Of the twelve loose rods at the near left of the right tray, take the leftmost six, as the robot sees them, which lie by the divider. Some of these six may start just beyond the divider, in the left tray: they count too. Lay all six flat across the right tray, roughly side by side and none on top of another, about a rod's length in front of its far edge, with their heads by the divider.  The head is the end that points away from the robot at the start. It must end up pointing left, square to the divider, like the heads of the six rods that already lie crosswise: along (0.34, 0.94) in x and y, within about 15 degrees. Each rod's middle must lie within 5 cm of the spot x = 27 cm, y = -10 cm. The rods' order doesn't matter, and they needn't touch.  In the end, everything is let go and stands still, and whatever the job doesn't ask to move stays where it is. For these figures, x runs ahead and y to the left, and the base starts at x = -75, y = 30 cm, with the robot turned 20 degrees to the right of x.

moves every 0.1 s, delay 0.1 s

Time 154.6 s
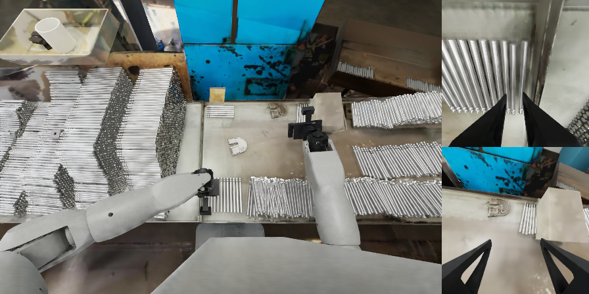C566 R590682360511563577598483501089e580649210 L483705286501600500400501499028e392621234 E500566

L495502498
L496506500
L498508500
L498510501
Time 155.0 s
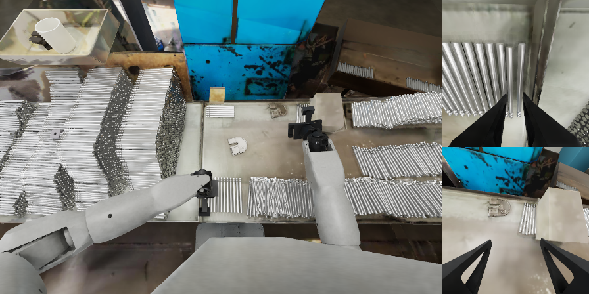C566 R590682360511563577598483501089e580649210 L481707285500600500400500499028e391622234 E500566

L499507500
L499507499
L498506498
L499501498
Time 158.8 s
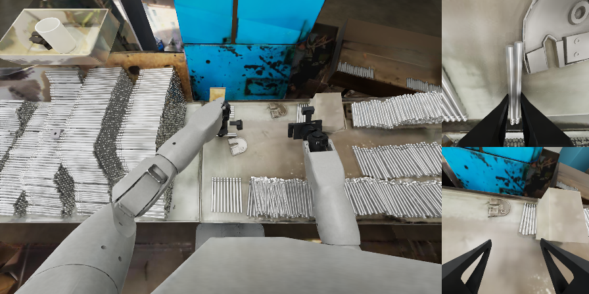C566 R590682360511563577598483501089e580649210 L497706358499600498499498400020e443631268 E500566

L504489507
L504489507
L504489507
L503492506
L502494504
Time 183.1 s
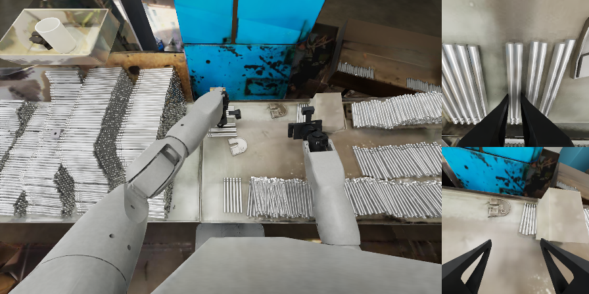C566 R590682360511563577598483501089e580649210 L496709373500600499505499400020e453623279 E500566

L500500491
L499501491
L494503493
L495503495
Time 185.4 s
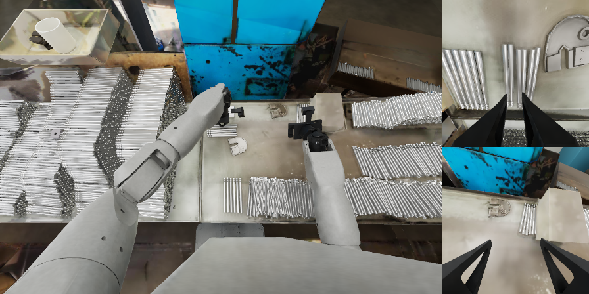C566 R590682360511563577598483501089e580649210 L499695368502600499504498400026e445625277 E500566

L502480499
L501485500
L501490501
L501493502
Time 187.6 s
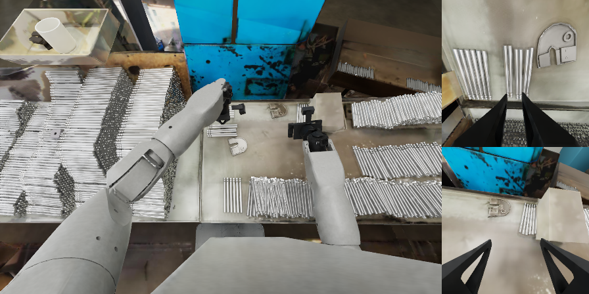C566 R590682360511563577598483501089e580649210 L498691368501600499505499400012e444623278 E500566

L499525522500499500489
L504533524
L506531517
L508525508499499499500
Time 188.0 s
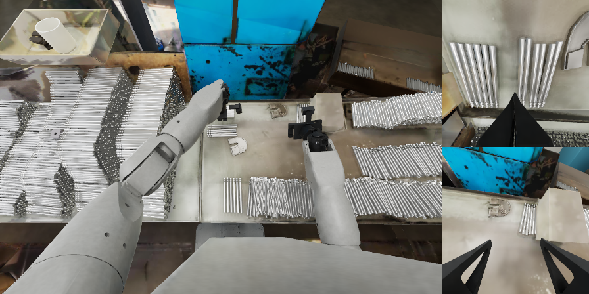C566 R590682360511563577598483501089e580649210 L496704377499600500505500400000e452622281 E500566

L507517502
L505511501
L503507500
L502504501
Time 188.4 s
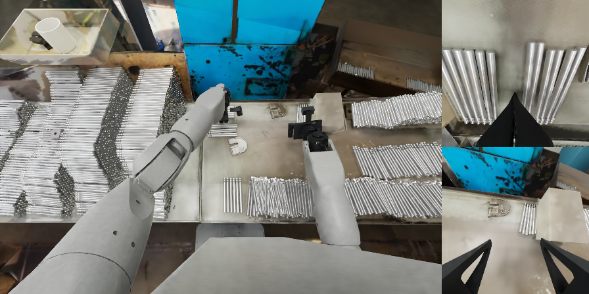C566 R590682360511563577598483501089e580649210 L497709378500600500506500400000e459620283 E500566

L503501499
L502500498
L502500493
L501500489
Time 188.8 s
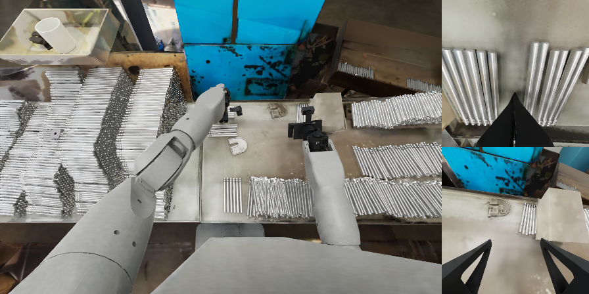C566 R590682360511563577598483501089e580649210 L499709379501600501505501400000e459621283 E500566

L499502485
L495503484
L495503489
L496503494
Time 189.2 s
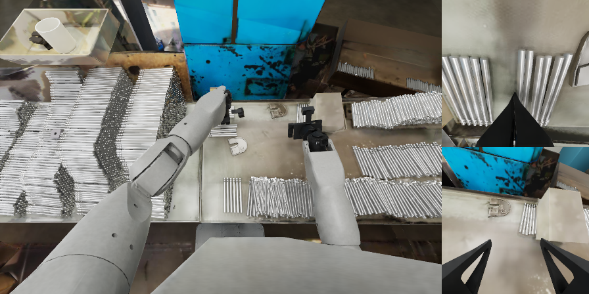C566 R590682360511563577598483501089e580649210 L499709374501600501505501400000e456623280 E500566

L499499499
L500496500
L500488500
L499482499
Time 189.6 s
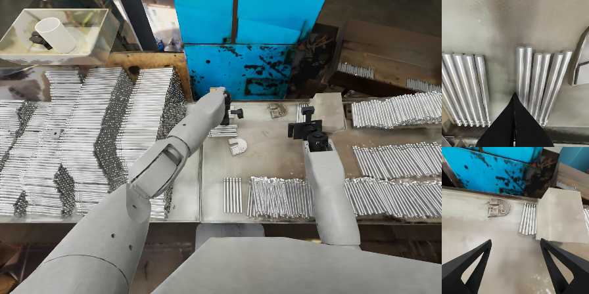C566 R590682360511563577598483501089e580649210 L499708374501600499506499400000e454623280 E500566

L498471499
L496465498
L496468498
L496475498
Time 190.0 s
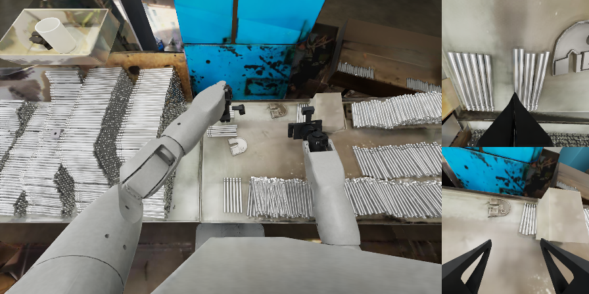C566 R590682360511563577598483501089e580649210 L500696373502600499505499400000e449623279 E500566

L497482498
L498487498
L498493499
L498497500
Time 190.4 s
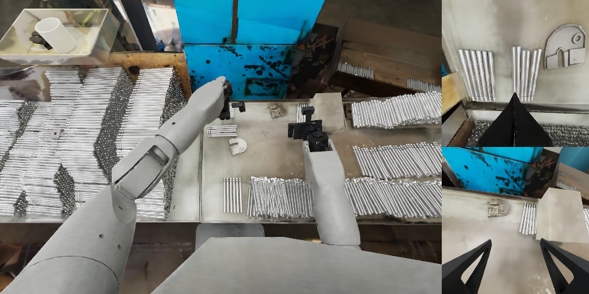C566 R590682360511563577598483501089e580649210 L499691372501600500505499400000e445623279 E500566

L499498500
L499498500
L499498500
L498498501
L499498500
L499498500
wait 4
L501490496500500500540
L503482492500500500540
L503482493500500500540
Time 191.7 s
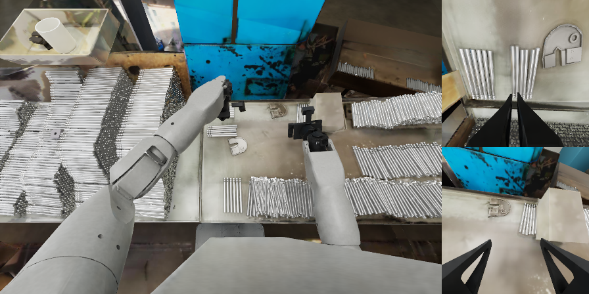C566 R590682360511563577598483501089e580649210 L499688370501600499506499400029e443622279 E500566

L501488495500500500526
L500494497500500500513
L499498499500500500505
hold
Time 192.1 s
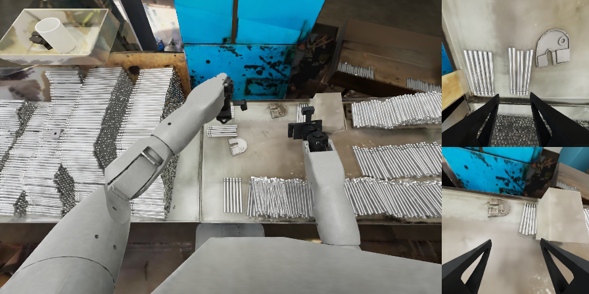C566 R590682360511563577598483501089e580649210 L500685369501600499506499400055e441622278 E500566

hold
hold
hold
hold
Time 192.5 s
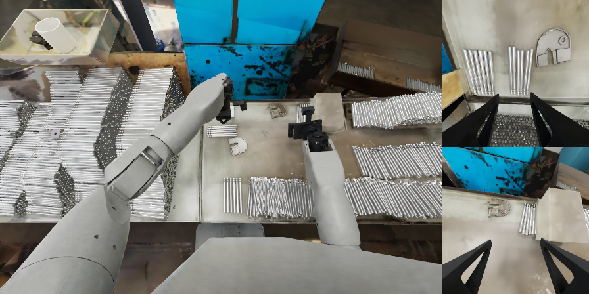C566 R590682360511563577598483501089e580649210 L500685369501600499506499400055e441622278 E500566

hold
hold
hold
hold
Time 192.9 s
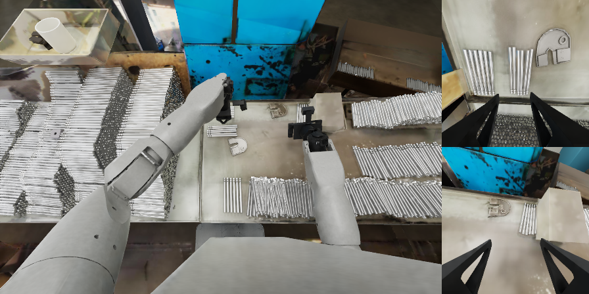C566 R590682360511563577598483501089e580649210 L500685369501600499506499400055e441622278 E500566

hold
hold
hold
hold
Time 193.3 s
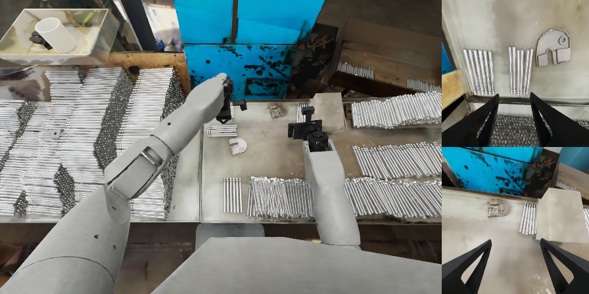C566 R590682360511563577598483501089e580649210 L500685369501600499506499400055e441622278 E500566

done
